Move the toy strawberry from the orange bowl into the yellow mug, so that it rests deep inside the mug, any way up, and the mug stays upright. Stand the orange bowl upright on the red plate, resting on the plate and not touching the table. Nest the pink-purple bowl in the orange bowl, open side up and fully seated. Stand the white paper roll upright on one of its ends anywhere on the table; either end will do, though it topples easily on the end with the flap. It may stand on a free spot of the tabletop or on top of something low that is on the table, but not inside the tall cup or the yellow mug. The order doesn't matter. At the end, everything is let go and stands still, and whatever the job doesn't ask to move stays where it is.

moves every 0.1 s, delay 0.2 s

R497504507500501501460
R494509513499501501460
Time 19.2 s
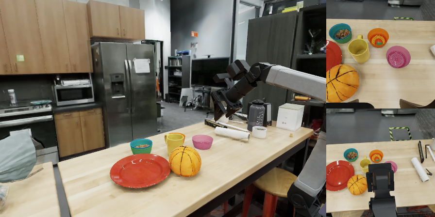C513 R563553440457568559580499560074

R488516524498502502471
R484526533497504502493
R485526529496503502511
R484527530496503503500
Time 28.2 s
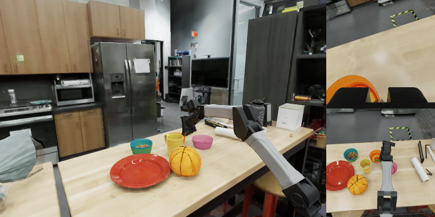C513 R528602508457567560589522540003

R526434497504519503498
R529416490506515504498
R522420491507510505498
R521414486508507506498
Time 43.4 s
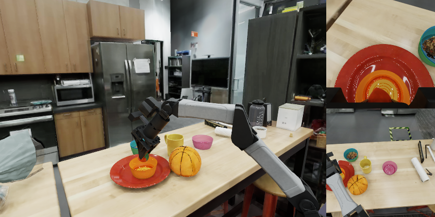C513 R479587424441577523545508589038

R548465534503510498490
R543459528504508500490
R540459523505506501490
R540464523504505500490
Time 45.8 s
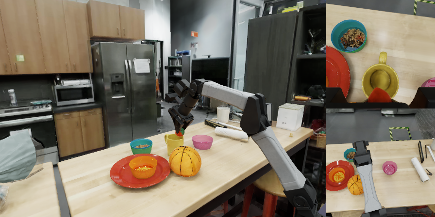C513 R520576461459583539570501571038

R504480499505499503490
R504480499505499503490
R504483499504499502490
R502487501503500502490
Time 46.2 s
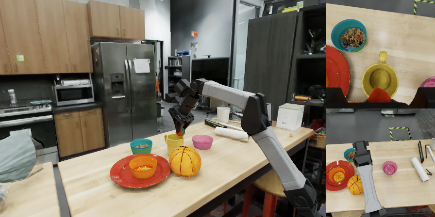C513 R520575460459582539570501571038

R500495502
R499500502
R499501502
R499501502
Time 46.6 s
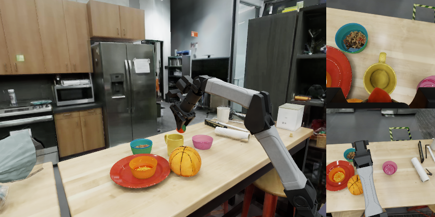C513 R521571460457580541569500572038

hold
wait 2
R498501502
R497501503499500499490
R493510507
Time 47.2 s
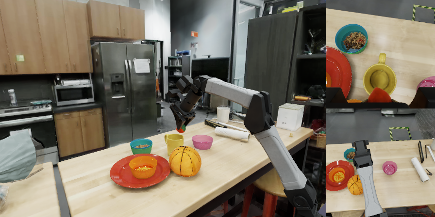C513 R521571460457580542569500572038

R491525510496500496490
R492543509493500493490
R491551509492500492490
R495548505492500492490
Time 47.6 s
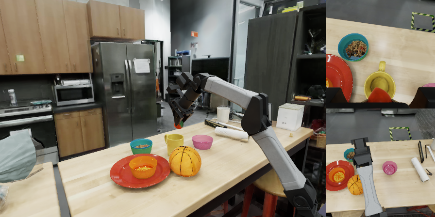C513 R518568463454577545570500572038

R495539504494500494490
R495532504496500496490
R495528505497500497490
R496524504497500497490
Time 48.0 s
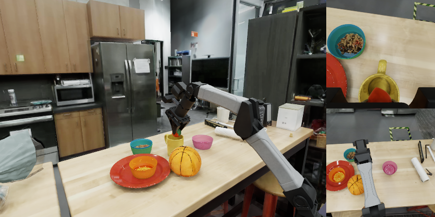C513 R516579466458581540570500572038

R496529503496500496490
R497531503496500495490
R496529503496500496490
R497523503497500497490
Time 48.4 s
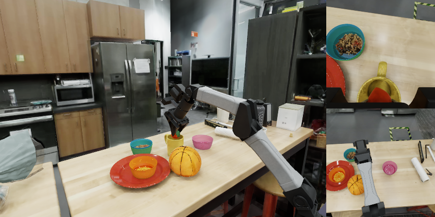C513 R515582467459582540570500572038

R496521503498500498490
R496520503
R496522503
R498525501497500497490
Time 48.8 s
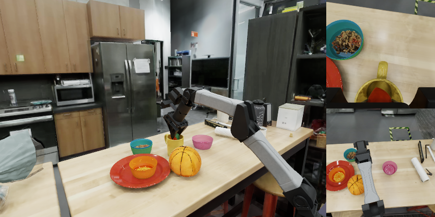C513 R514585468459583539570500572038

R499522500497500497490
R499518500497500497490
R500518499497500497490
R500518499497500497490
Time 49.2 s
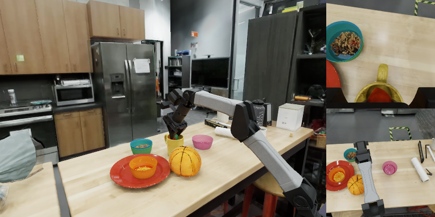C513 R513587469459582540570500572038

R501518498497500497490
R501518498497500497490
R501517498497500496490
R501513498497500497490
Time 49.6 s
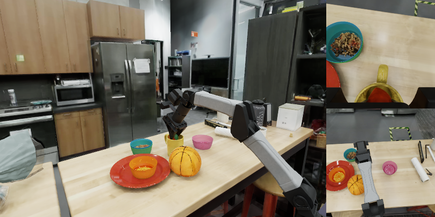C513 R513588469459582540570500572038

R500507499
R501500498
R502498498
R502498497
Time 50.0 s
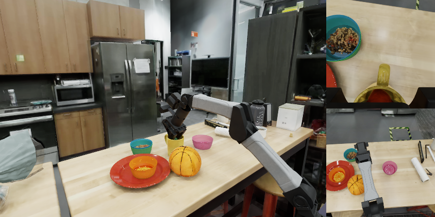C513 R512592469461584538570500572038

R501498498
R501498498
R501498499
R501498499
